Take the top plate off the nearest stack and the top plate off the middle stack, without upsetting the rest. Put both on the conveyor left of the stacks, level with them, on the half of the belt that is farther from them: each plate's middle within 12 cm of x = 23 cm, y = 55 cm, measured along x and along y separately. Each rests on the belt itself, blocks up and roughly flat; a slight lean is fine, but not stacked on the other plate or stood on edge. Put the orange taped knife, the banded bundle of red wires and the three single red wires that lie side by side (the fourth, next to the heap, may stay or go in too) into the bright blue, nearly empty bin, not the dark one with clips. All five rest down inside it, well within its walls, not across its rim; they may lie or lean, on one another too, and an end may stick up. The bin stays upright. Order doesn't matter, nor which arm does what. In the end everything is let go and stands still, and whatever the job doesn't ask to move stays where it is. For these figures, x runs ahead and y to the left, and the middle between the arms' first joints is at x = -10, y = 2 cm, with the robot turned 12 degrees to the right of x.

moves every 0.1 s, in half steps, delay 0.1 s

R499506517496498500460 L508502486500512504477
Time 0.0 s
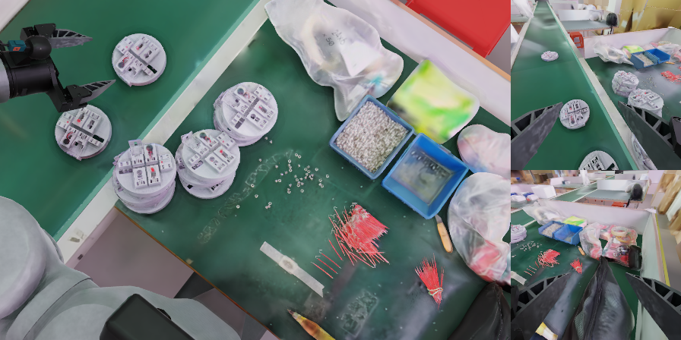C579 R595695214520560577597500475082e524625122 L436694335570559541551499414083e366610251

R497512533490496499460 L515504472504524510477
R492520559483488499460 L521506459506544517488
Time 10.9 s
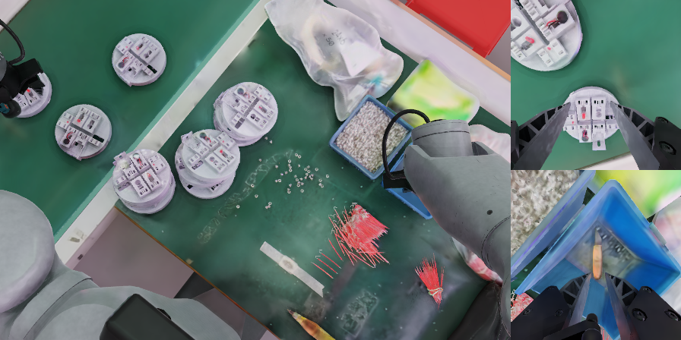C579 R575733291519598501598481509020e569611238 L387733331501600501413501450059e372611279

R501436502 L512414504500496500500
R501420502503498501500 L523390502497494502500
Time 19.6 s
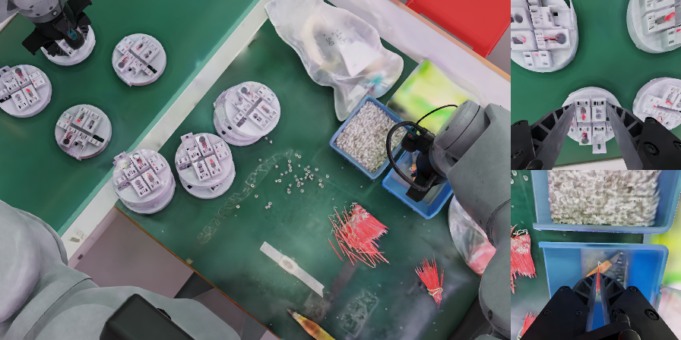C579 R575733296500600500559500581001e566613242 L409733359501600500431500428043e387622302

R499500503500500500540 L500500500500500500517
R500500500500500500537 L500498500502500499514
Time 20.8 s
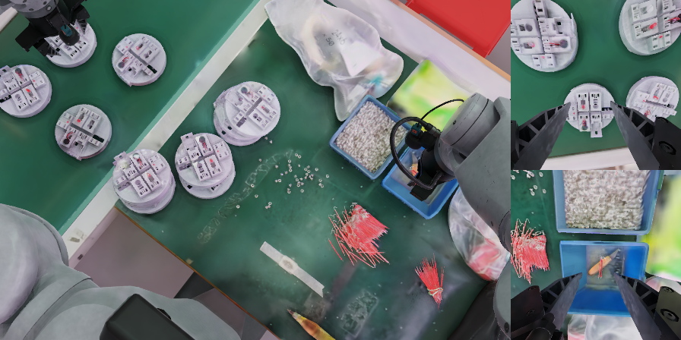C579 R575723295500600499560501580048e567605240 L409726359500600499431500428059e383621298

R510448435502522499500 L508418502
R512474406500532500500 L512422500
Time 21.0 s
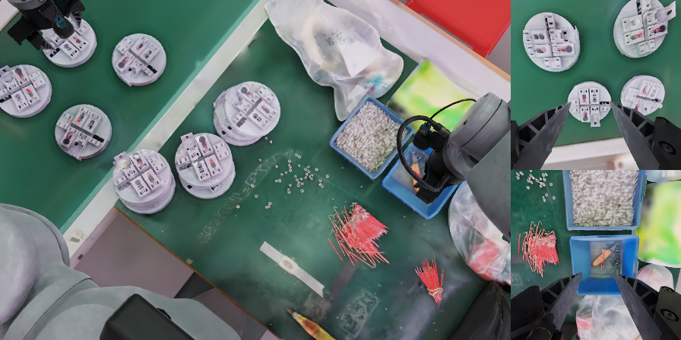C579 R575717290500600500564500577048e569598235 L409719358500600499431500428059e381620295

R513488396500538500500 L514428496
R512496389501540502500e549488392 L517444490
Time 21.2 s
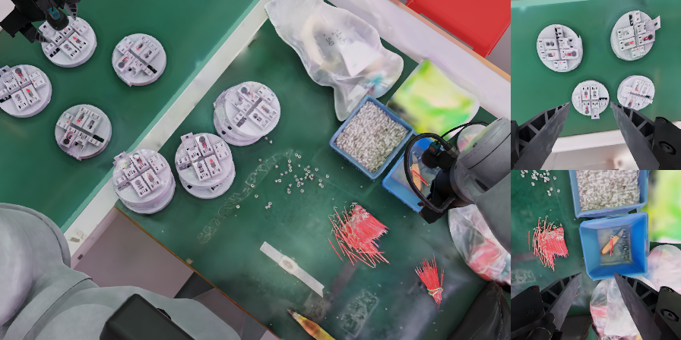C579 R576715281501600500573500568048e573594227 L410711358501600499431500428059e379620293

R511496392501540502500e546496385 L519456488
R508502392502540503500 L517470485
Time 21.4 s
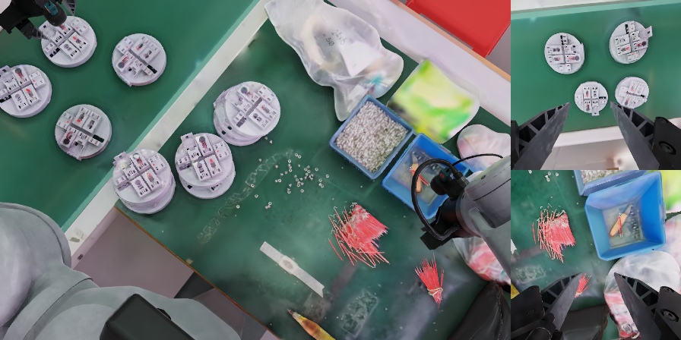C579 R578715269501600499582499557048e577593217 L412706357501600500431500428059e377621291

R509506393502538503500 L516478488
R506526411501532502500 L509490492
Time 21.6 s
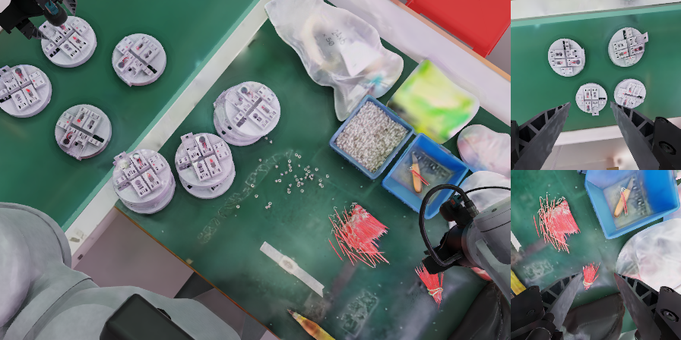C579 R579716258501600500589499545048e580594206 L413703355501600500431501428059e376621289

R505544436501524502500 L503496498
R499546461499512503500
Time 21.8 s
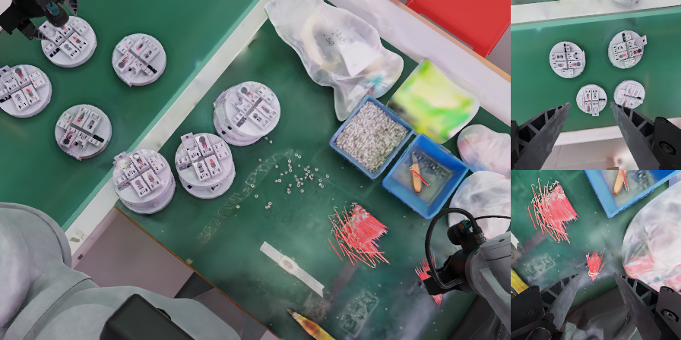C579 R581718251501600500593499536048e582595199 L414702354501600500431501428059e376621289

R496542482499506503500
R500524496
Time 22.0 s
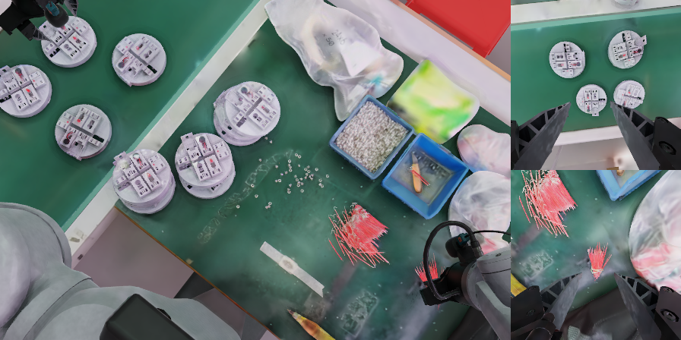C579 R580723247500600500595500532048e583598197 L414702354501600500431501428059e376621289

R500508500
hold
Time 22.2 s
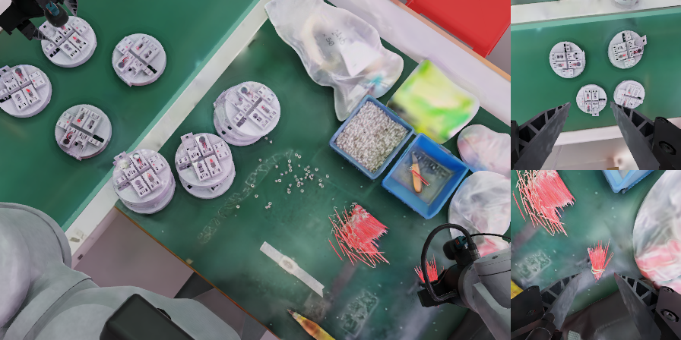C579 R580725246500600500595500532048e584599198 L414702354501600500431501428059e376621289

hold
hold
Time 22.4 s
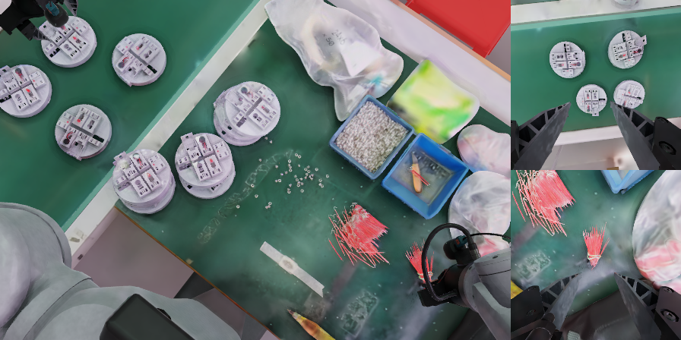C579 R580725246500600500595500532048e584600198 L414702354501600500431501428059e376621289

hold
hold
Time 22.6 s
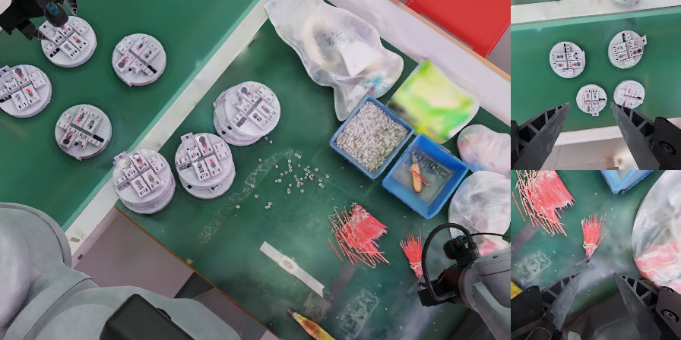C579 R580725247500600500595500532048e584600198 L414702354501600500431501428059e376621289

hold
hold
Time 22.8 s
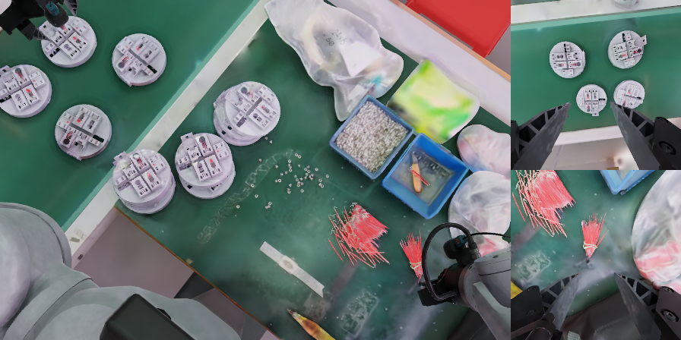C579 R580725247500600500595500532048e584600198 L414702354501600500431501428059e376621289

R486506523500504500500
R473510545500508500500
R466518552500510500500
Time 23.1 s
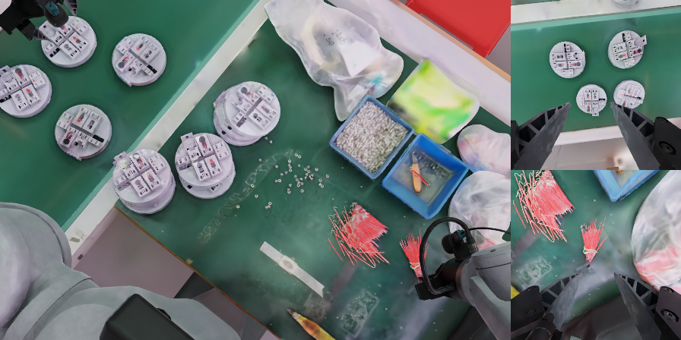C579 R579726250500600501596500529048e584601200 L414702354501600500431501428059e376621289

R466522552497512499500
R477536531497510499500
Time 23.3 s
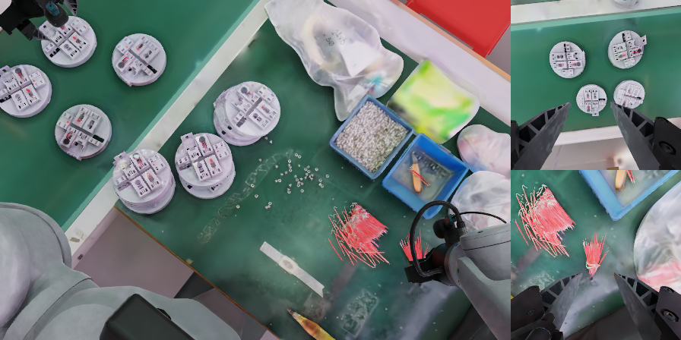C579 R575727256500600501597500524048e584603205 L414702354501600500431501428059e376621289

R488548512500506500500
R495544496
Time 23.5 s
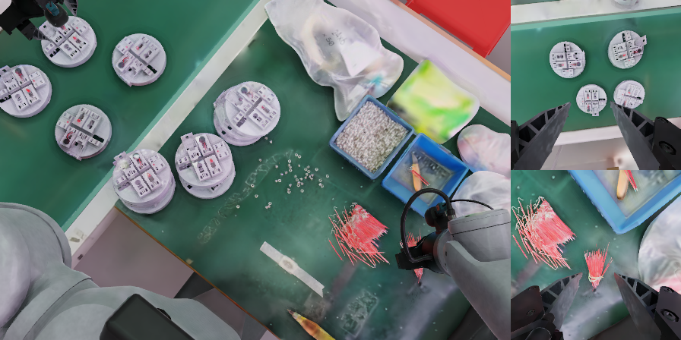C579 R573731259500600501598500521048e583606209 L414702354501600500431501428059e376621289

R498532497
R500516500
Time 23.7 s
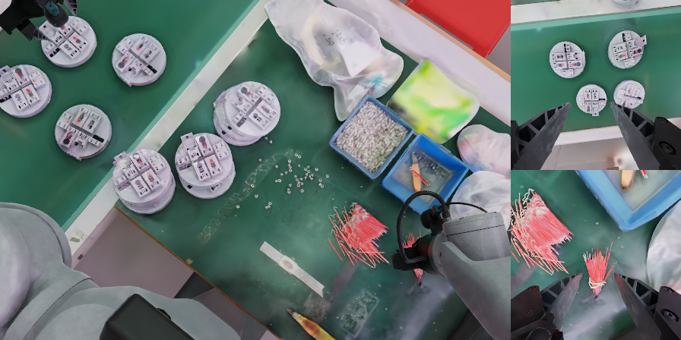C579 R573735259500600501598500520048e583609211 L414702354501600500431501428059e376621289

R500504500
hold
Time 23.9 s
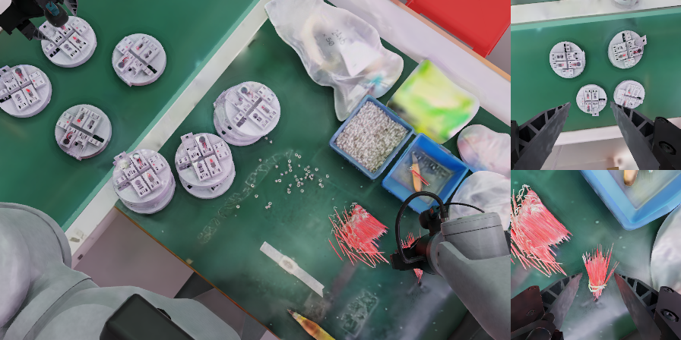C579 R573736259500600500598500520048e583610211 L414702354501600500431501428059e376621289

hold
R502500499499500498460
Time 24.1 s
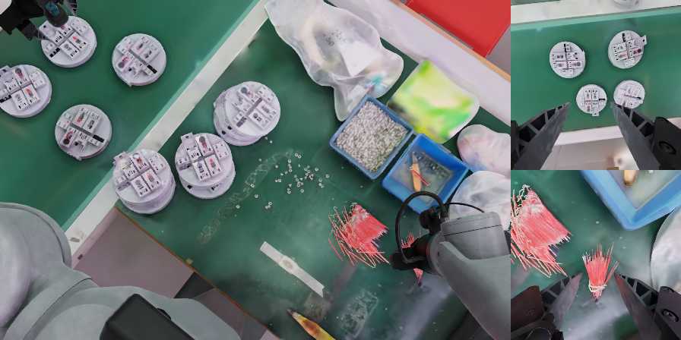C579 R573736259500600500598500520048e583610211 L414702354501600500431501428059e376621289

R502500499499500498460
R499500498500500500465
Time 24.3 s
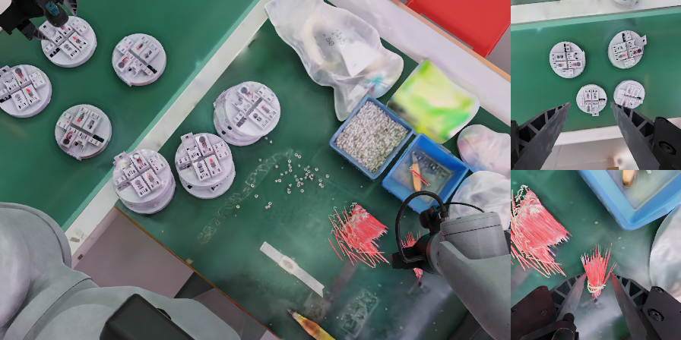C579 R573736259500600500598500520035e583610212 L414702354501600500431501428059e376621289

R499500498500500500466
R499500498498500501466
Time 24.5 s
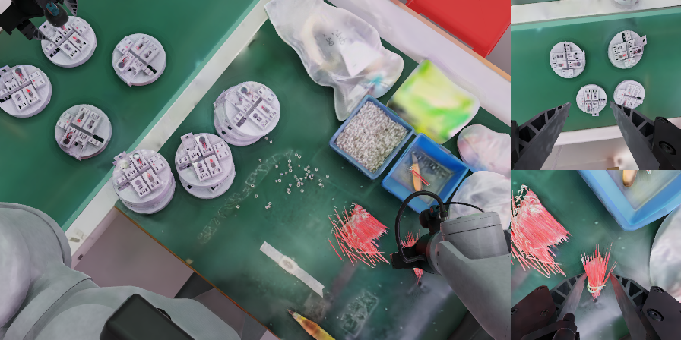C579 R573736259500600500598500520035e583610212 L414702354501600500431501428059e376621289

hold
hold
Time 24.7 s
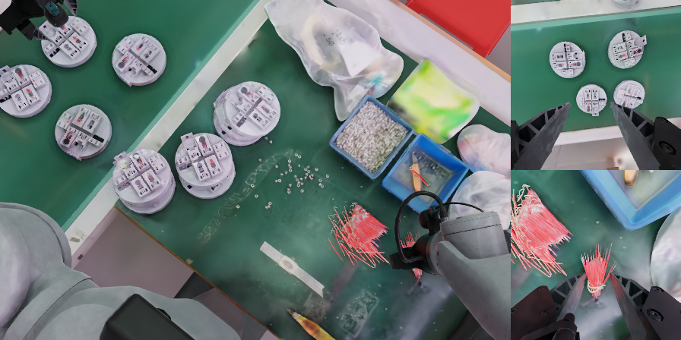C579 R573736259500600500598500520035e583610212 L414702354501600500431501428059e376621289

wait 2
R500478500
R501454502
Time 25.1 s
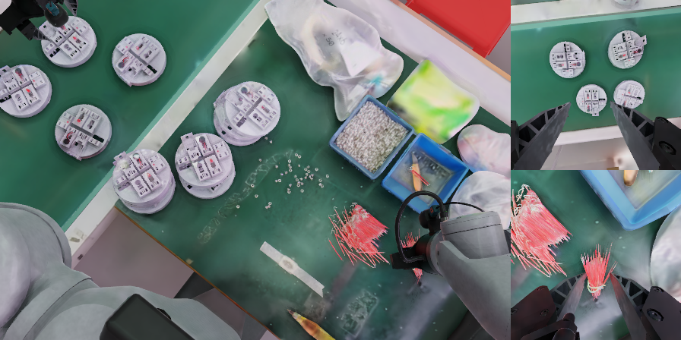C579 R573736259500600500598500520035e583609211 L414702354501600500431501428059e376621289

R502426515503496501490
R503412524502492499490
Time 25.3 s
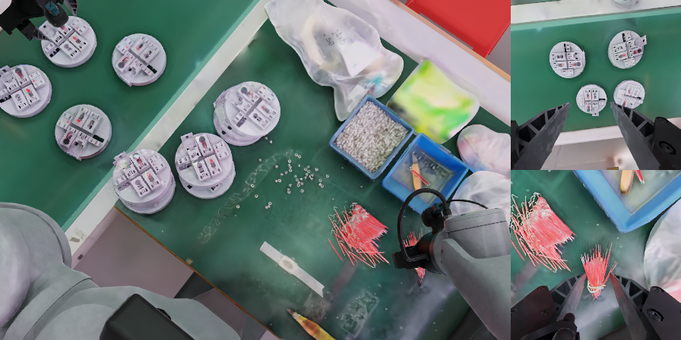C579 R573730259500600499598500521035e583606210 L414702354501600500431501428059e376621289

R508422554502486499490
R509438579502482499490
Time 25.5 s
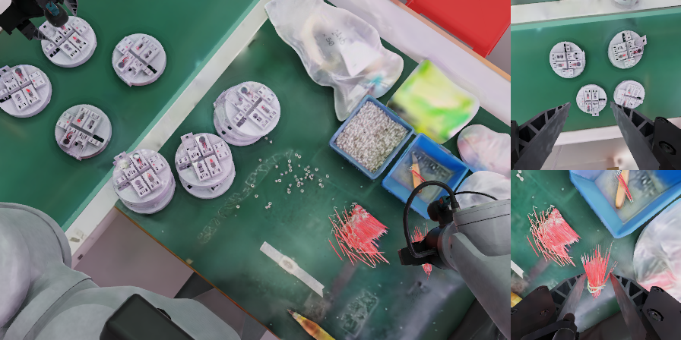C579 R573722262499600499597501524035e582601209 L414702354501600500431501428059e376621289

R512464603502478499490e464474586
R512484615502476499490e455492603
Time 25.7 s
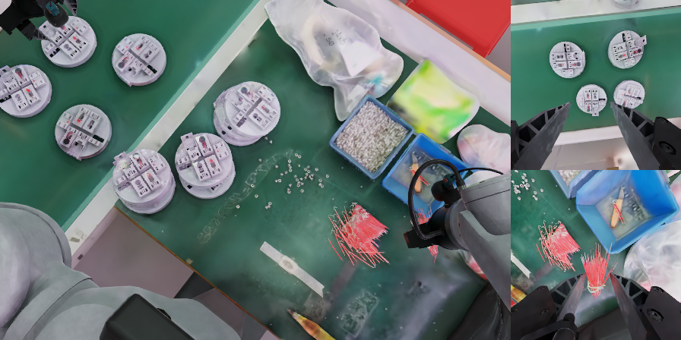C579 R573716270498600500595502531035e580598214 L414702354501600500431501428059e376621289

R514506607501478494490
R508520596501482497490
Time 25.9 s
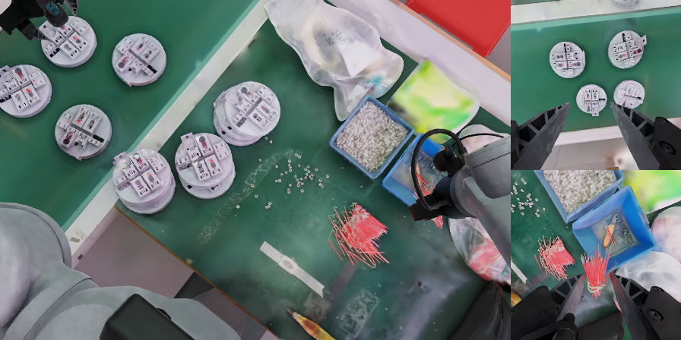C579 R575715282499600500592501538035e576598224 L414702354501600500431501428059e376621289

R500546566500488500490
R499566540499494498490
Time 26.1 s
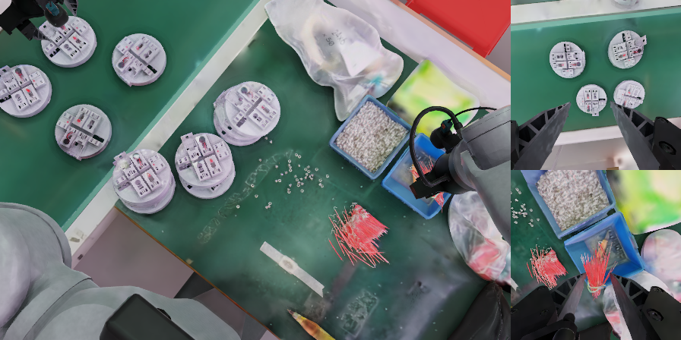C579 R576717291500600501590500543035e572602232 L414702354501600500431501428059e376621289

R495570510
R497560502
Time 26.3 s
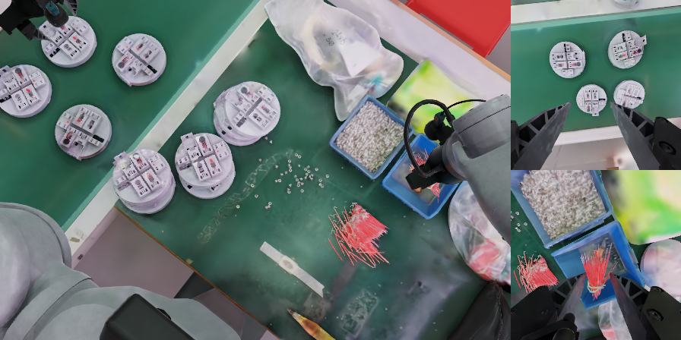C579 R576724294500600500590500545035e571607236 L414702354501600500431501428059e376621289

R499542498
R501530497
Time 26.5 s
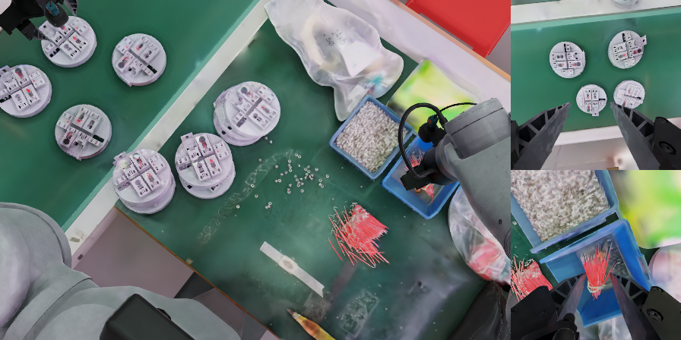C579 R576730294500600500589500545035e570612238 L414702354501600500431501428059e376621289

R499516498
R501508497
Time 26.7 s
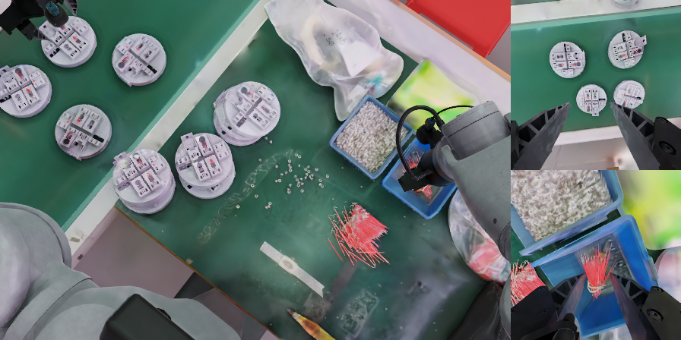C579 R576731294500600500589500545035e570613238 L414702354501600500431501428059e376621289

hold
hold
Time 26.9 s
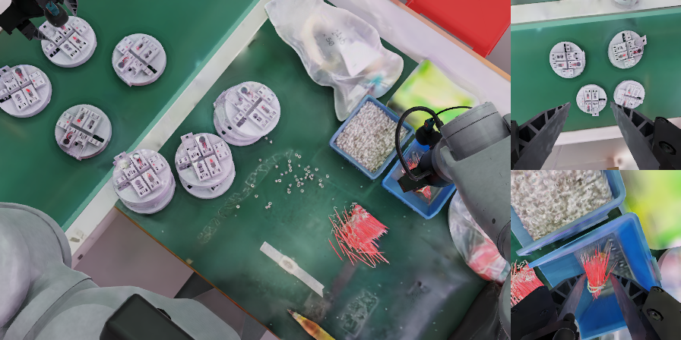C579 R576732294500600500589500545035e570613238 L414702354501600500431501428059e376621289

hold
R502500499500500500514
R501500502500500500511
R501500502500500500508
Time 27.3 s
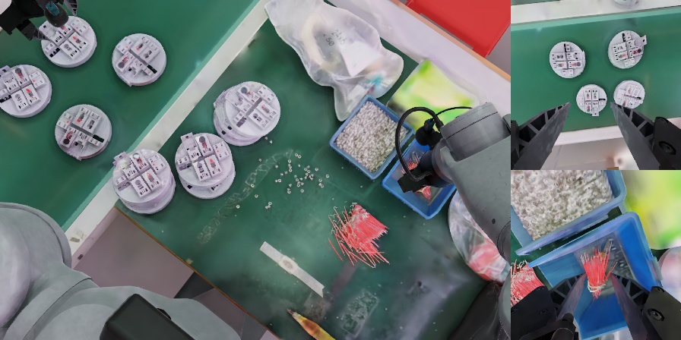C579 R576732294500600500589500545040e570613238 L414702354501600500431501428059e376621289

hold
hold
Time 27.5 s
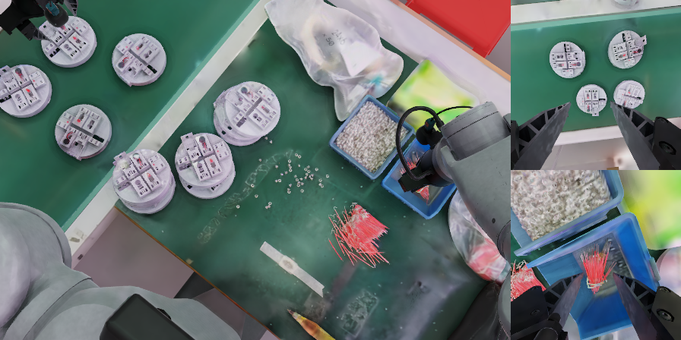C579 R576732294500600500589500545044e570613239 L414702354501600500431501428059e376621289

hold
R499478498
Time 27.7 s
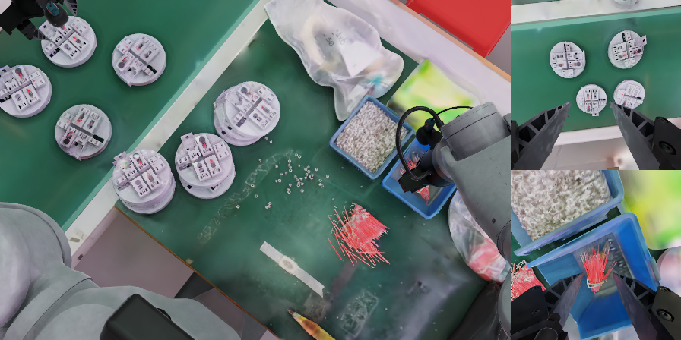C579 R576732294500600500589500545044e570613238 L414702354501600500431501428059e376621289

R500456500
R503430501
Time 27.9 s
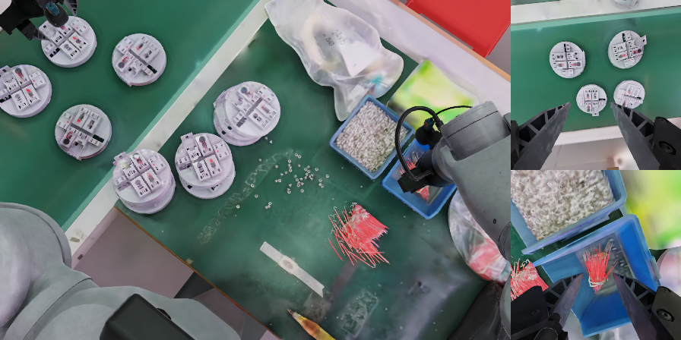C579 R575730294500600499589500545044e570611238 L414702354501600500431501428059e376621289

R504414502
R505416492
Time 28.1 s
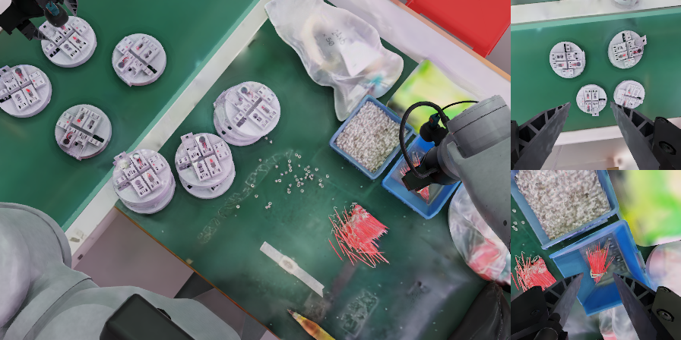C579 R575723294500600499589500545044e570606236 L414702354501600500431501428059e376621289

R505426485
R504440465
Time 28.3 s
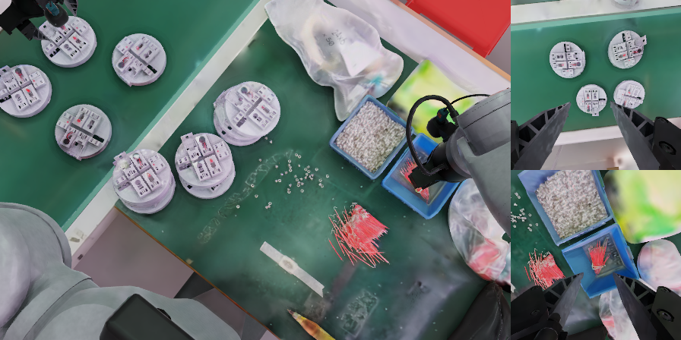C579 R576715293500600499589500545044e571600233 L414702354501600500431501428059e376621289

R507446451
R510460447
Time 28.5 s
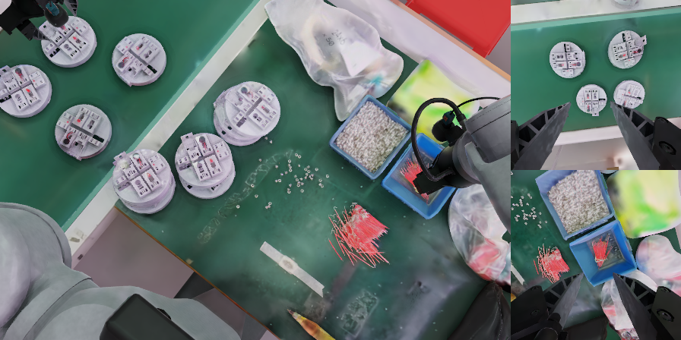C579 R575709289500600499589500546044e572595229 L414702354501600500431501428059e376621289

R508472453
R504486472e501476478
